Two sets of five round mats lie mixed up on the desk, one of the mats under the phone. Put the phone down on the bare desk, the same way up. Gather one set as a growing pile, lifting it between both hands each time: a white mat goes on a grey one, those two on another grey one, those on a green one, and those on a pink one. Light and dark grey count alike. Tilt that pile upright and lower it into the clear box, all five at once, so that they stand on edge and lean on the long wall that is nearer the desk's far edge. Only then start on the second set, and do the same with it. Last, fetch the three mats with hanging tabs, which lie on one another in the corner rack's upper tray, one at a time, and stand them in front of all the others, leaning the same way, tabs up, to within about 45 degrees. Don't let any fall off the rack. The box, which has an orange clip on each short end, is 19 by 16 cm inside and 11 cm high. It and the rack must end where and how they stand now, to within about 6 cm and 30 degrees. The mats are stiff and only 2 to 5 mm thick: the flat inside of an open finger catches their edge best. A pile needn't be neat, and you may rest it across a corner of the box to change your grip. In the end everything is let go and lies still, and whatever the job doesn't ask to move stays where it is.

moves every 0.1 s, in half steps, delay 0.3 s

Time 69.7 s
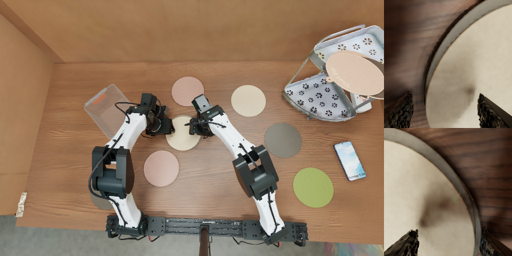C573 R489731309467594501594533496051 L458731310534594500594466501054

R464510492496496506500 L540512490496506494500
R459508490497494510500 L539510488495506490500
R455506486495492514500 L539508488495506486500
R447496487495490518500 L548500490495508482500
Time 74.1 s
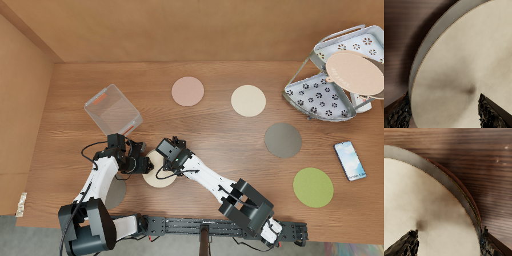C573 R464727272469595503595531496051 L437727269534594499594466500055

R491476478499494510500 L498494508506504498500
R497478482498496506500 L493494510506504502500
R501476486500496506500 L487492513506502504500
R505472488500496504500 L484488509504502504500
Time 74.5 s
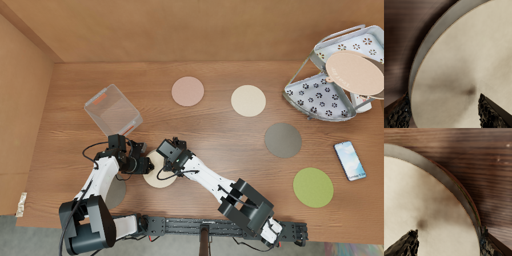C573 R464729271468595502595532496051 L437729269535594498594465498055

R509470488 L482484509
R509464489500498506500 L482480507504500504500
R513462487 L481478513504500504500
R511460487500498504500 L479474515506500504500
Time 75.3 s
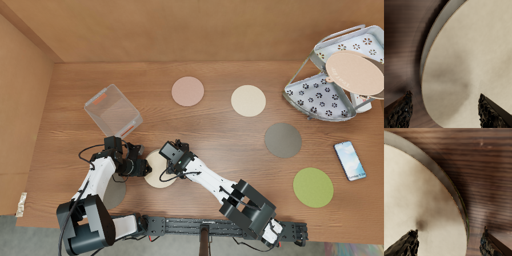C573 R467730269470596500595530496051 L435728266536593495593464501055

R498464496502498508500 L489480527512502505500
R496464498502498508500 L489480527510502505500
R496470498502498508500 L491482522510502505500
R500484496 L493486514506502506500
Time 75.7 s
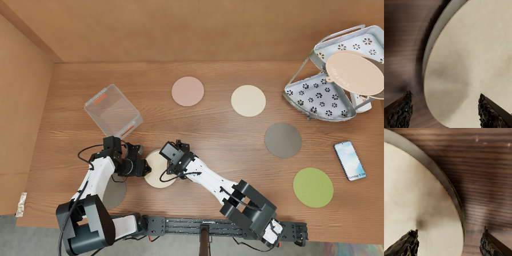C573 R467728268470595500595530496051 L434727267536593496593464500055

R504498496 L496492506
R502502498
hold
hold
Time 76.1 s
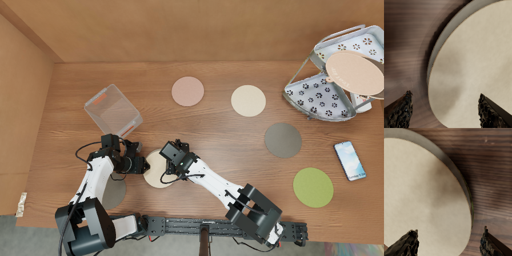C573 R467725268467594500594533497051 L433725269534594499594466499055

hold
hold
R498484502502500502500 L500490504502500500500
R496466504504500506500 L498480506506498500500
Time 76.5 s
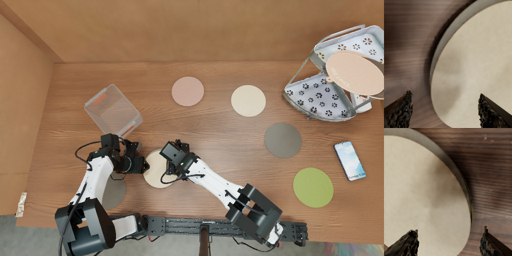C573 R467725268467594500594533497051 L433725269534594499594466499055

R492454506518506509500 L498478508512496497500
R490450509531512514500 L500480506514496495500
R492466506539520512500 L504488502516494491500
R498484502538524508500 L508496498515494487500
R500500500538526504500 L512506491513494485500
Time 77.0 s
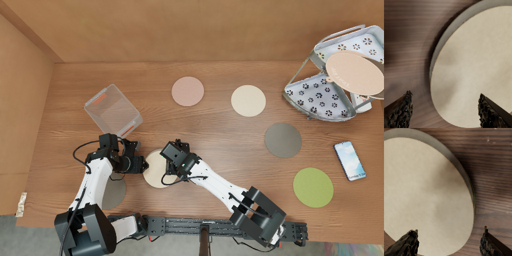C573 R466719269461592507592539498051 L432721270532595504595468498055

R504504504540530504500 L515514485511494483500
R504504508542530506500 L515518485511494483500
R506504508542532506500 L515518485513494483500
R512516509538530502500 L517520485511496483500
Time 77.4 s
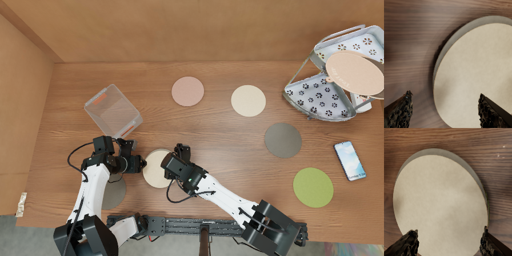C573 R465718269455585529588547499051 L431720272534593515594466497055

R514524509534528498500 L517522485507496484500
R514528509528524497500 L519522485505498486500
R512532507522520495500 L517520483503498486500
R512534503514516491500 L517516481501498488500
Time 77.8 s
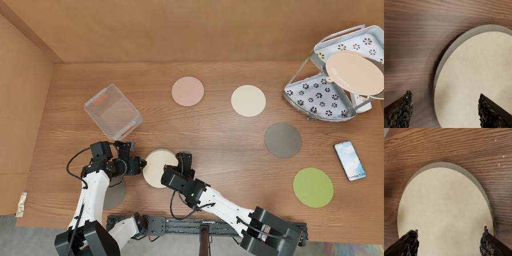C573 R464719269455575549586552499051 L431721273537590525593463497055

R512538501512514491500 L515520481499498488500
R508534500510512493500 L515526483499500488500
R508536498510510493500 L515532481497500488500
R508536498510510495500 L517536477495500488500
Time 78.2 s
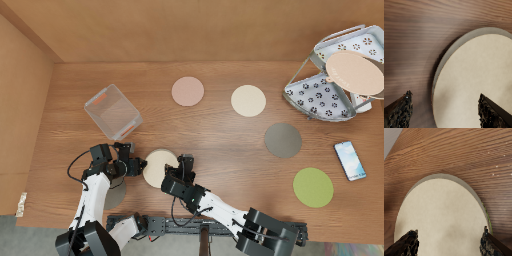C573 R465720270458569559585553499051 L431722273538588528592461497055

R506534498508508496500 L519536475491500486500
R508532496506506494500 L517530475491500488500
R508528496504506494500 L517524477493500488500
R506524494504506494500 L515522479493500490500
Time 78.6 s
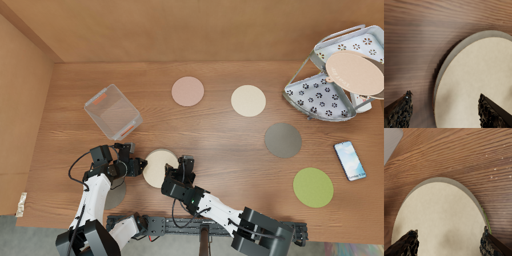C573 R465722271459566563584554499051 L431723273539587530592460497055

R504524494502504494500 L515522479493500490500
R504524494502504494500 L515522479493500490500
R504520496502504496500 L513516481494500492500
R502510498 L507508490498500494500
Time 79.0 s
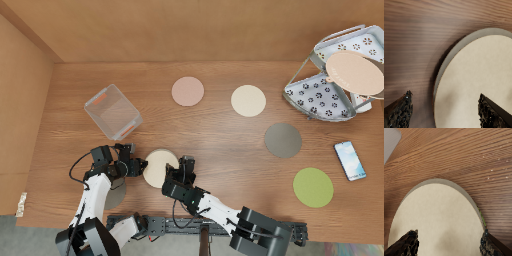C573 R465723270460566564585553498051 L432724273540587529591459497055

L504504498
hold
hold
hold
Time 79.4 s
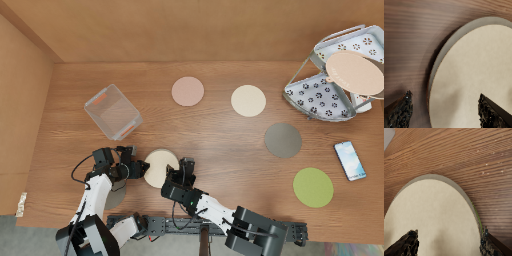C573 R466725270463566565586551497051 L433726271543586528590456498055

hold
R502506500 L502504498
R506510500498498498500 L502508498
R510516499 L504512496498500500500
R510516501498500496500 L504512496
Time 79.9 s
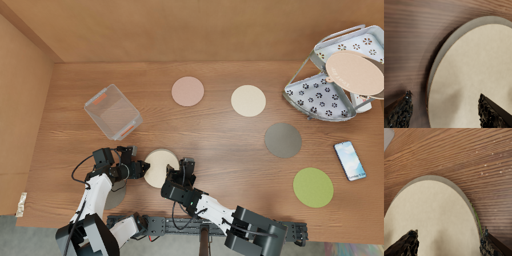C573 R466725270462566565586552497051 L433727271543586528590456498055

R508514502 L504510496
R506508504 L502506498
R504504504
R502500504
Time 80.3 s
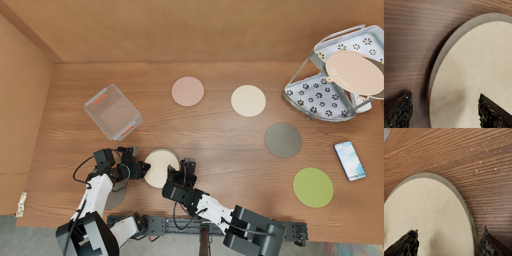C573 R467728270463567565586550497051 L434728270543586527590456498055

R502500504
R502500504
R502500504
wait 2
R496508500 L504506500496498500500
R492514498 L508512500
R488514499 L510512497
R488510499 L508512496
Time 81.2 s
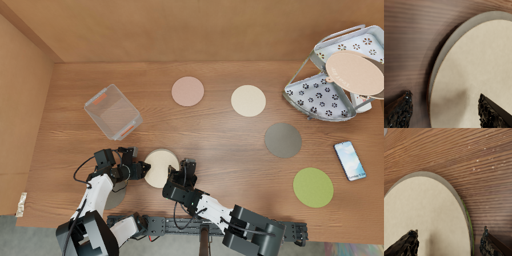C573 R467728270464567565586550497051 L434729270543586527590456498055

R484508499 L510510495
R482512499 L512512491
R476512499498498502500 L517510489494500498500
R472510495496496504500 L521510485494502496500
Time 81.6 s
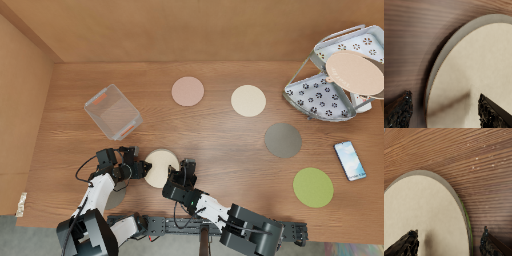C573 R466729270464566565586550497051 L435730272543586529589455498055

R466510492494492506500 L527508483493504490500
R461508490492490508500 L531506482493504486500
R449490489491486514500 L537498484495504482500
R433472485491484520500 L543492486495506478500
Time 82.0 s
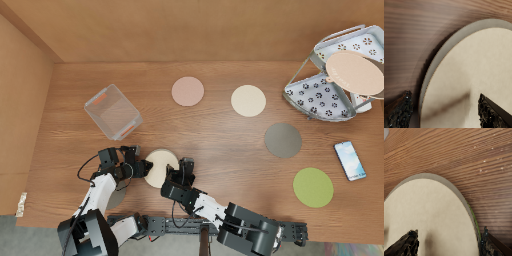C573 R465729271463565567586551497051 L436730272544585529589455497055

R423448482491482524500 L545480488499508478500
R413422478492480530500 L548470494501508476500
R415408476494482532500 L546460496503508478500
R417394476496482534500 L544450500505508478500
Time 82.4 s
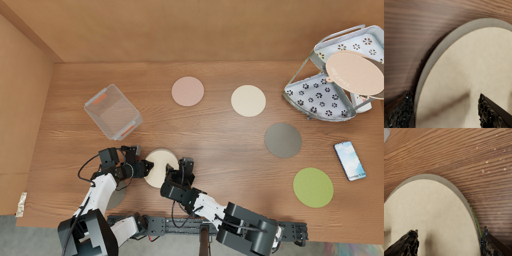C573 R464729271463565566586551497051 L437730272544585529589454497055

R417384476496482536500 L542440506509508478500
R413384480498484538500 L539444516511508479500
R409388485500486540500 L535450522513508479500
R411386485500486540500 L535448522515508479500
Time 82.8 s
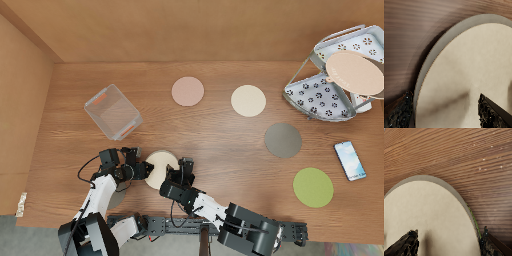C573 R465728270465568564588548497051 L438728269545586525589454499055

R413388484500486538500 L537450520513508477500
R413350486500484540500 L533412522515508477500
R411354487500484540500 L533416522515508477500
R409362489502486544500 L532428530521508479500
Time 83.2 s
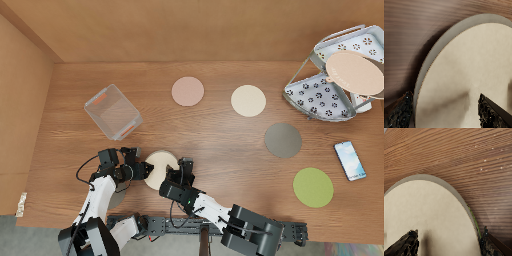C573 R465727270465569564588548497051 L438726269544586525589454499055

R411382489502486542500 L533450526519508479500
R417358488500484540500 L535420518515510477500
R417358488500484540500 L535420518515510477500
R413360490502486544500 L531426526519510479500
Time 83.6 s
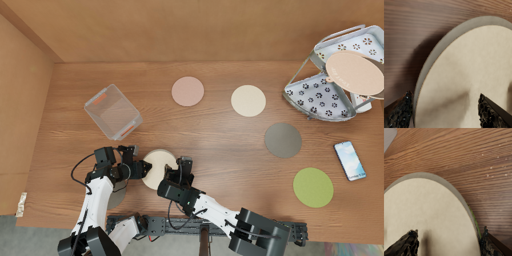C573 R465722270465569563588547497051 L437721269544586525589454499055

R415378490502486542500 L533446524519510479500
R413354492500484540500 L527420521515510477500
R413354492500484540500 L529422521513510477500
R414358494502486544500 L528430529519510479500
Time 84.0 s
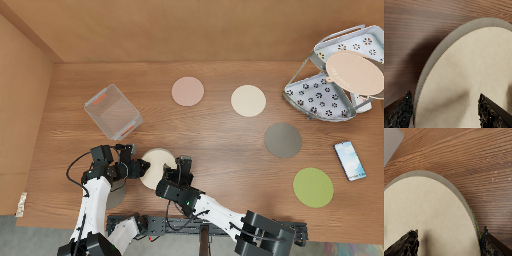C573 R464717270464570562588548497051 L436716270544586525589455499055

R421376492504486542500 L535448522519510477500
R417352492502484540500 L529420521515510475500
R419352492502484540500 L529420519515510475500
R420356494504484544500 L529430527519510477500
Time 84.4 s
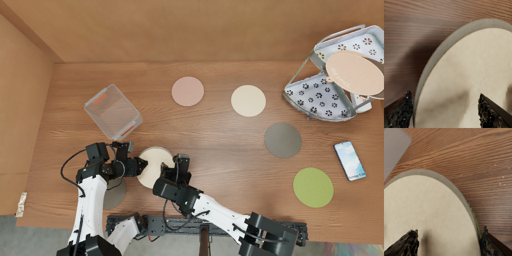C573 R462713271463570562587548497051 L435711271544586525589455498055

R427376490502486542500 L539450518517510477500
R416358498500484540500 L523420525513508475500
R416360498500484540500 L523422525513508475500
R418366498502486542500 L526432531517508477500
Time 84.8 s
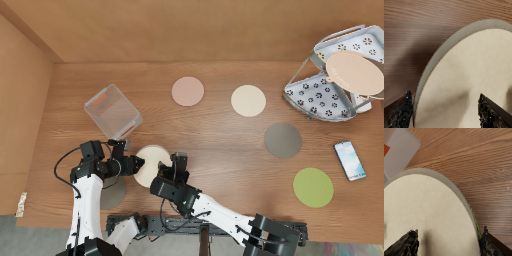C573 R460708271462569562587549498051 L433706272544586526589455498055

R416362498500484538500 L520420531515510475500
R420370494500484536500 L523426525511510473500
R420376494502484538500 L526434531517510477500
R412400503500484536500 L518444537515510475500
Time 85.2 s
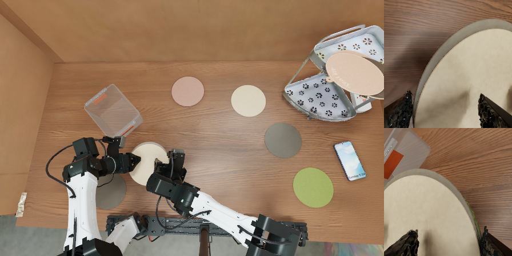C573 R458702273461569561586551498051 L430701274544586525589455499055

R394408511498482536500 L500444546511508473500
R396412509498482534500 L502446546513506475500
R392430510496480534500 L500452548517508477500
R386442510494480534500 L495458552515508477500
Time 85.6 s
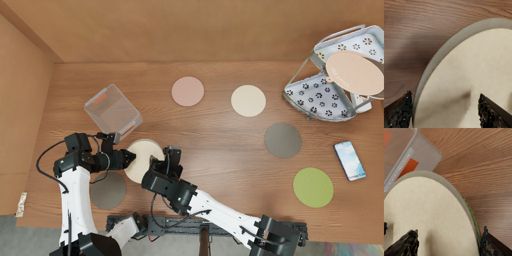C573 R451694278457565563583556499051 L423696279543586526590455499055

R375442518494478536500 L483460561515506477500
R371440517496478538500 L479462565515506477500
R371434515496476538500 L479460567515506477500
R372430513496476538500 L479460567515508477500
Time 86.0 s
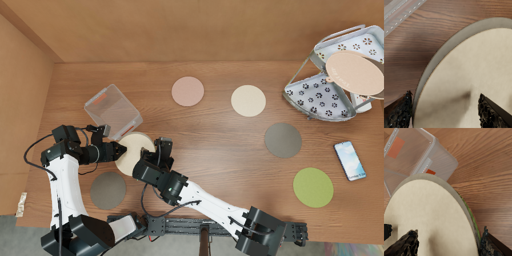C573 R442695286454563562580560498051 L414695286543587526590455500055

R372428511496476538500 L480462569517508479500
R374426508496476538500 L480462569517506479500
R374426506496476538500 L482464569515506479500
R376426504494476538500 L484464569515506477500
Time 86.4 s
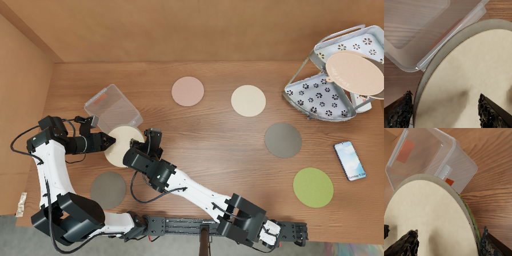C573 R431695294450560562576565499051 L402695295543586526589455501055

R384428498496478538500 L489466565515506479500
R391426492496478538500 L497466560515506479500
R405432481496478534500 L515474549513506479500
R416436472496478532500 L526486539513506477500
